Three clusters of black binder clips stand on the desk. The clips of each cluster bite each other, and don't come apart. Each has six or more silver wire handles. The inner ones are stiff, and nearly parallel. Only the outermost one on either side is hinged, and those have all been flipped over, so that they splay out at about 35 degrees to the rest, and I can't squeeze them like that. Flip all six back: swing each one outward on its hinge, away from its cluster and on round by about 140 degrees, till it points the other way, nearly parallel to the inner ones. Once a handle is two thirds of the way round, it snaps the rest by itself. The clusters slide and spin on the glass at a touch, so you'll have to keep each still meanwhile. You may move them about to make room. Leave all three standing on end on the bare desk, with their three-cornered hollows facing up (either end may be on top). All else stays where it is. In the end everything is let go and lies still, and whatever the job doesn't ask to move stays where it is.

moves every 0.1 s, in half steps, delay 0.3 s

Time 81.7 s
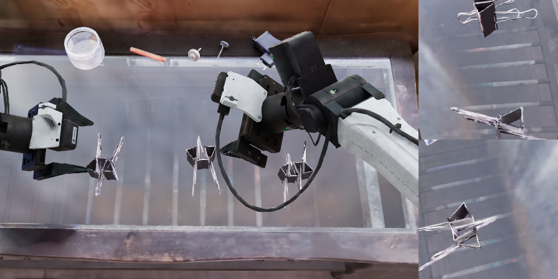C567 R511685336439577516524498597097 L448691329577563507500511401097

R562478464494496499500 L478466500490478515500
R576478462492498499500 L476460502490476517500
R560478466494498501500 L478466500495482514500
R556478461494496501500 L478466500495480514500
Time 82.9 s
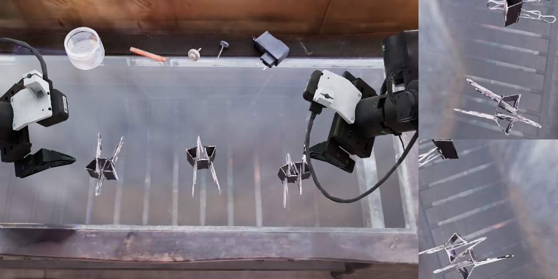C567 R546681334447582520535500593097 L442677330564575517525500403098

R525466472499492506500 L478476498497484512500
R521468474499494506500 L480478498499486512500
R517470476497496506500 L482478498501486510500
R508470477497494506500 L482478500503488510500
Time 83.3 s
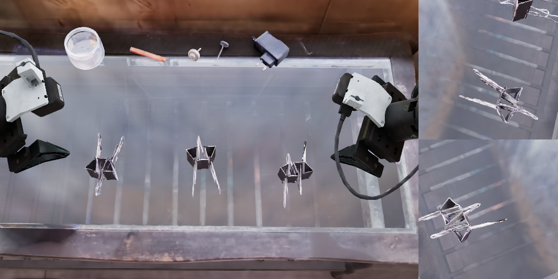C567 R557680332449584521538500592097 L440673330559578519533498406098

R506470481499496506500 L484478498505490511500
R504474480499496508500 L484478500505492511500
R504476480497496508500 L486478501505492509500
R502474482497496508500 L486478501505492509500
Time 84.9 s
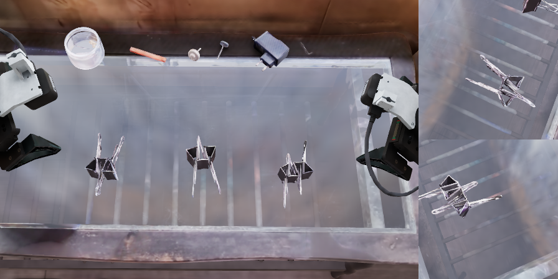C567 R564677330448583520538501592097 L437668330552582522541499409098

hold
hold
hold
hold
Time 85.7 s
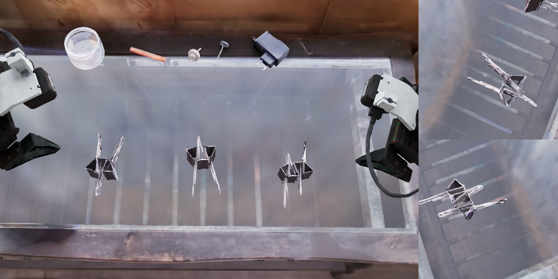C567 R563676329447583520538502593097 L437668330552582523542499409098

hold
hold
hold
hold
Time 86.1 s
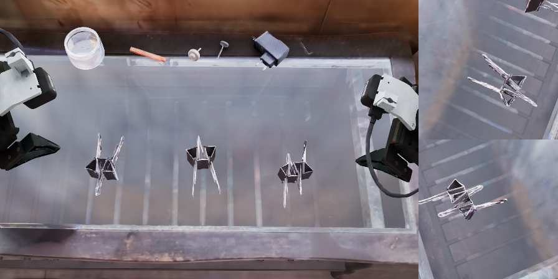C567 R563676329447583520538502593097 L437668330552582523542499409098

hold
hold
hold
hold
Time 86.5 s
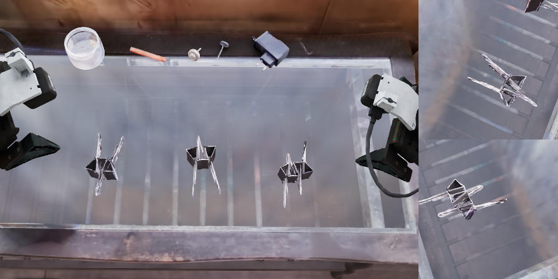C567 R563676329447583520538502593097 L437668330552582523542499409098

done
